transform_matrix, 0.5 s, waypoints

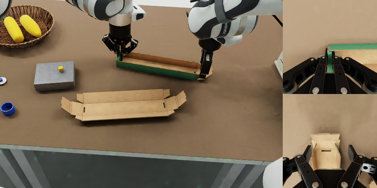R 492 -246 37, -1 0 -100, -98 18 1, 77. L 565 56 16, 1 1 -100, -20 -98 -1, 10. Camera -246 -17 721, 66 -1 -75, 3 -100 4
right matrix: -0.177 -0.984 -0.010 0.492 -0.984 0.177 -0.001 -0.246 0.003 0.009 -1.000 0.037; gripper: 0.077
left matrix: 0.980 -0.197 0.009 0.565 -0.197 -0.980 0.006 0.056 0.008 -0.008 -1.000 0.016; gripper: 0.010

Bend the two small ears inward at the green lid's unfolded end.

right matrix: -0.171 -0.985 -0.003 0.500 -0.985 0.171 -0.003 -0.245 0.003 0.003 -1.000 0.026; gripper: 0.015
left matrix: 0.981 -0.196 0.008 0.565 -0.196 -0.981 0.004 0.056 0.007 -0.006 -1.000 0.016; gripper: 0.000
